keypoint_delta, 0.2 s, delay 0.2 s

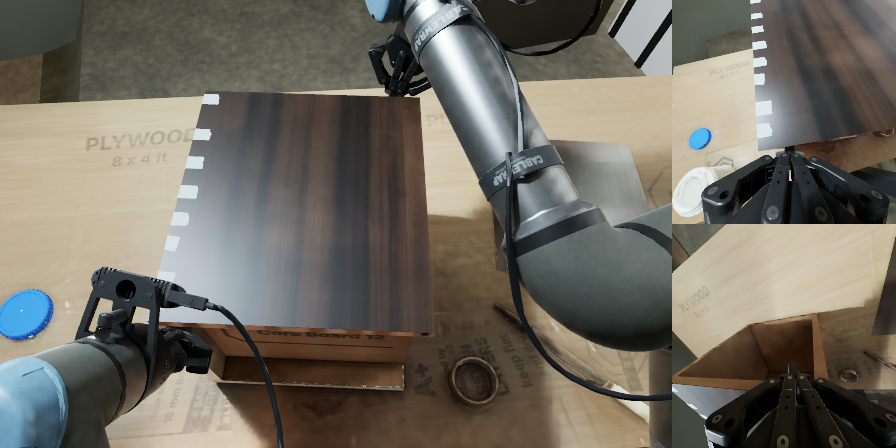R 90 576 577, -29 92 -26, 94 23 -26, 0. L -194 583 183, 7 87 49, 97 5 -22, 1. Camera 902, 0 86 51, 100 0 0

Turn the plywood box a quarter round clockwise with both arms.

R504498498505500496496498497 L495497506496500503505500502
